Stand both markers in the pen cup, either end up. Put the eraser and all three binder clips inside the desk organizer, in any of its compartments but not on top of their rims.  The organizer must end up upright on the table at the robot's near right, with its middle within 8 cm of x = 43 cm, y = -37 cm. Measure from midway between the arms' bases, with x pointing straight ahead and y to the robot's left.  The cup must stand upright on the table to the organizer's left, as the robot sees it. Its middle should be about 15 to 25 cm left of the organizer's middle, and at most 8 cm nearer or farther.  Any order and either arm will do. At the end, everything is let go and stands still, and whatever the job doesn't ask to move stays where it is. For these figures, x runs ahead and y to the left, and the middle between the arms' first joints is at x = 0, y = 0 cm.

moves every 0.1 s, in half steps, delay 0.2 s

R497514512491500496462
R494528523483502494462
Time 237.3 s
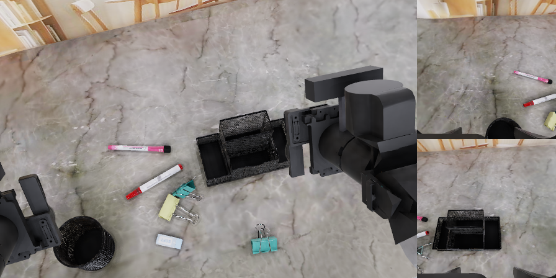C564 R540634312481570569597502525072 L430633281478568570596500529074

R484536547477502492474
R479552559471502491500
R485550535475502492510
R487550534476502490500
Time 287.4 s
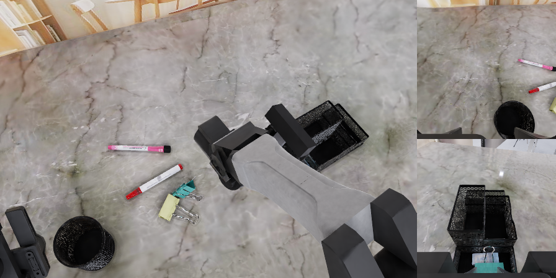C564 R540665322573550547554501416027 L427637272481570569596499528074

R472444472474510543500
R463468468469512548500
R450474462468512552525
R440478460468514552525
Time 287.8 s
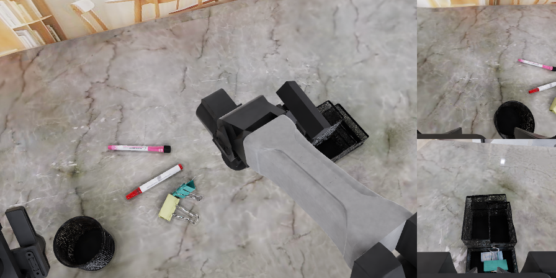C564 R537655322565563542551505414027 L427637272481570569596499528074

R432482458466514553515
R427486456466516553500
R425490454466516553500
R423490455466518553500
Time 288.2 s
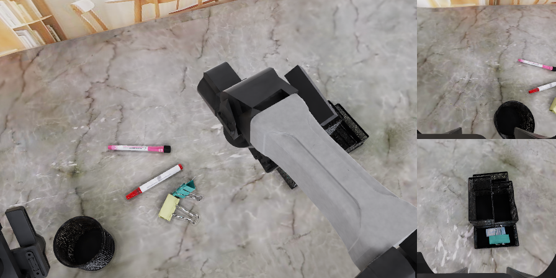C564 R527651320549581532547507412054 L427637272481570569596499528074

R420492459469518556500
R416494464471518557500
R418504466471518555500
R419510471471518555500
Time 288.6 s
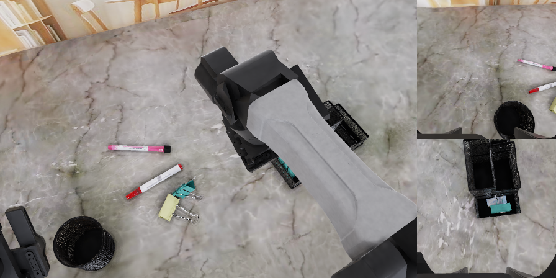C564 R516651316529594520541507409054 L427637272481570569596499528074

R420510475471518555500
R421510480473520557500
R426506483477518558500
R429498486481518557500
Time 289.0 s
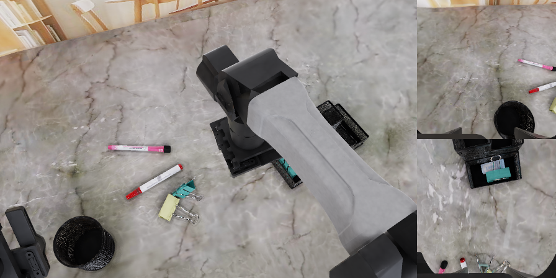C564 R507653312508599507535504406054 L427637272481570569596499528074

R440502493486514546500
R448500501493512533500
R460500504498510524500
R468502504499508518500
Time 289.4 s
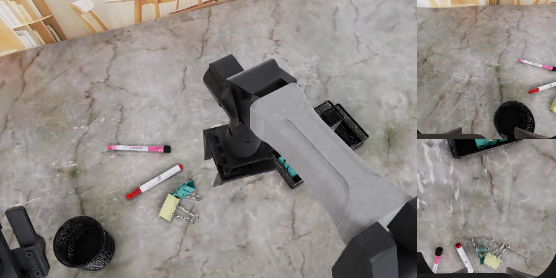C564 R500659310490599496530499405054 L427637272481570569596499528074

R473502501498508514500
R477502502499508512500
R481502503498508508500
R485506502499506506500
